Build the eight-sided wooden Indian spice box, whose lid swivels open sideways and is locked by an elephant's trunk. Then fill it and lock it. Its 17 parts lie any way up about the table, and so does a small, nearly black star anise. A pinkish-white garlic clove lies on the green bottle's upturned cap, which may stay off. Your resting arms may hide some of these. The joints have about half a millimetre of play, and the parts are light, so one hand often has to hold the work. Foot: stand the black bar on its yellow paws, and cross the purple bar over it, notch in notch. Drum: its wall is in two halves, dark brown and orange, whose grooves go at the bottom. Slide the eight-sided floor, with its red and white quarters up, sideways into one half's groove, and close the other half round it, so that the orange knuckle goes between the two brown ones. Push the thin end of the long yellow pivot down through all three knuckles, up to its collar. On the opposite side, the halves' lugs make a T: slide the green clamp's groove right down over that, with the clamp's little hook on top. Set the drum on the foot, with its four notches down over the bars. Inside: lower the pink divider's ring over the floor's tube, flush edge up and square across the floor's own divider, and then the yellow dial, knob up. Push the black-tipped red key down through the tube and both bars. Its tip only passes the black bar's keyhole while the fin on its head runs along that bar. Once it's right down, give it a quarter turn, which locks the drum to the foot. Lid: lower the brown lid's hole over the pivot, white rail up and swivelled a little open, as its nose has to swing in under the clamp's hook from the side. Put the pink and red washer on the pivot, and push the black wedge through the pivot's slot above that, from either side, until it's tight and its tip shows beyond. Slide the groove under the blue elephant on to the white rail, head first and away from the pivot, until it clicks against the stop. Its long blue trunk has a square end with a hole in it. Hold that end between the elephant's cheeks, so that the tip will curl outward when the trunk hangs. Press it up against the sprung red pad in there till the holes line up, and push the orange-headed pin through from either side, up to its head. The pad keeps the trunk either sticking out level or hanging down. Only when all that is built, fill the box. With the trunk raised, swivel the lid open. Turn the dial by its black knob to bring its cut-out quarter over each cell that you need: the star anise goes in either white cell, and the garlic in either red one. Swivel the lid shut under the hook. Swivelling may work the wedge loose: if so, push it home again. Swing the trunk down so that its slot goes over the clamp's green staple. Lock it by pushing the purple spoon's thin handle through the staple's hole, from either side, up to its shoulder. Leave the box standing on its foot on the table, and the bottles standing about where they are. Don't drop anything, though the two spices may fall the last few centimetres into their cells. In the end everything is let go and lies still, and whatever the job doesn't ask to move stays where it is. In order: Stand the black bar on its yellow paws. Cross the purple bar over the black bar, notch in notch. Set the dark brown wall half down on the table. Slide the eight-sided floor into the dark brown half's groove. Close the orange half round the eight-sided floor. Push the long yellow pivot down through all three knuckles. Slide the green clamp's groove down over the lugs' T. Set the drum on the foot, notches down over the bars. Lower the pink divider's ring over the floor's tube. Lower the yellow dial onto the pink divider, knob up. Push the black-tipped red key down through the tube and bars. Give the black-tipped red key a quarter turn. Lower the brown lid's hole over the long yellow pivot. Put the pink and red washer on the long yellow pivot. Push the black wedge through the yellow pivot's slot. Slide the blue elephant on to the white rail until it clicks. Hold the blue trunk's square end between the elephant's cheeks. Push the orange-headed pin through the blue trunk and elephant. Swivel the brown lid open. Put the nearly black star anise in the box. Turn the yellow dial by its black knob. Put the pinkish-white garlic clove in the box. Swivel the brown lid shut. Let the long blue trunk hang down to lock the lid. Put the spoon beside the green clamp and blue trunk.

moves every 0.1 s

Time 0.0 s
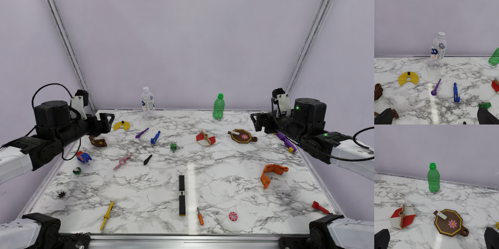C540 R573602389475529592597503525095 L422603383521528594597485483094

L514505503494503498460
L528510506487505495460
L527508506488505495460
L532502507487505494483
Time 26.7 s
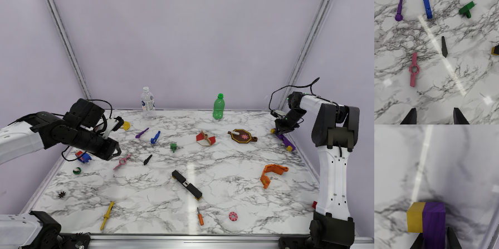C540 R620662428492597524596501528018 L437624359524585548589501454042

R455471508509486494490
R453470507511485494490
R457470506513485493490
R461473505513486493490
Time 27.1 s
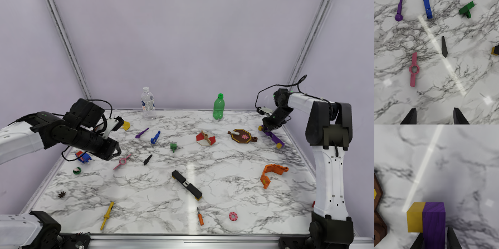C540 R603658429490595529590496544018 L437624359524585548589501454042

R462474503513487493490
R461474504514487493490
R459474503515487493490
R459473501515486493490
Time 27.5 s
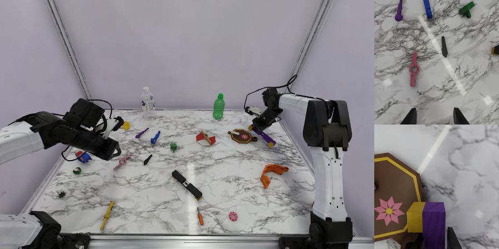C540 R589656429489593535581489557018 L437624359524585548589501454042

R459472500516487494490
R460471499516487494490
R475474501513492495490
R475475500514491496490
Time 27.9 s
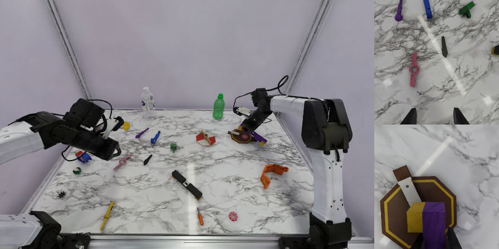C540 R575653427486590541572481567018 L437624359524585548589501454042

R473475497514491496490
R467476492515489495490
R474475495513492496490
R470473495515491497490
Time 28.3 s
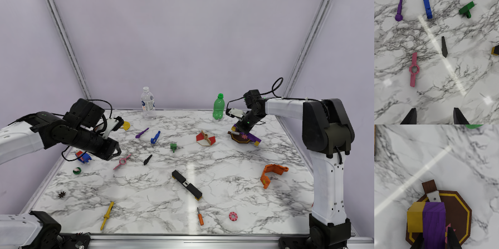C540 R565651423483587545563474573018 L437624359524585548589501454042

R470473493515491497490
R468475489516490497490
R477476493514493497490
R473474492515492498490
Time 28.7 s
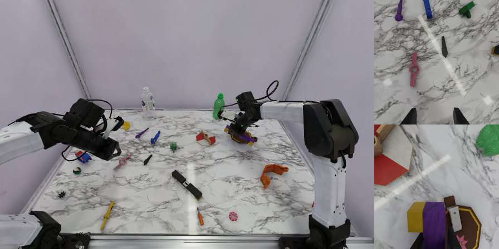C540 R555649418479584550554467578018 L437624359524585548589501454042

R472474490516491499490
R469474485516490498490
R477475489514493499490
R474473488515492500490
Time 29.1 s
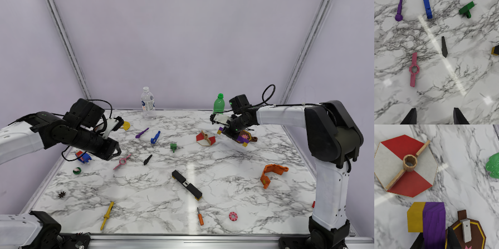C540 R545647413474581553544461581018 L437624359524585548589501454042

R474473486516491500490
R472475480517490499490
R479475487515493500490
R476474484516492501490 L511498500499503498495
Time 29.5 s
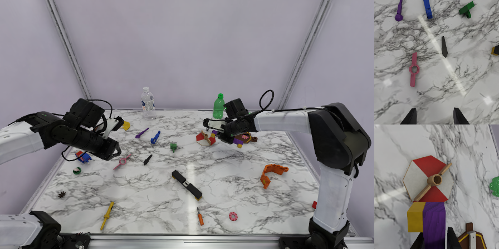C540 R536645405468577556534454582018 L437624359524585548589501454041

R477473483517492502490 L523495499498505496495
R475474477517491501490 L532493499496508495500
R481475484515494502490 L527494497496506495500
R478473482516493503490 L529494496495506493500
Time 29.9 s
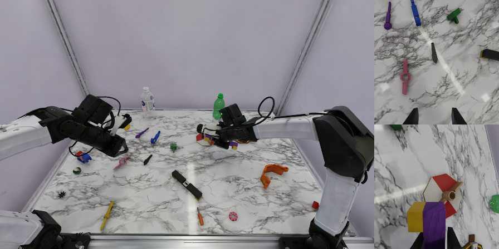C540 R528642397462572558524448582018 L444622361529584545586498448038

R480474480517493503490 L532495493493507493500
R479475473517492503490 L541493492492509492500
R483476481515494503490 L533495493493507493500
R482474479516493505490 L532496490492507493500
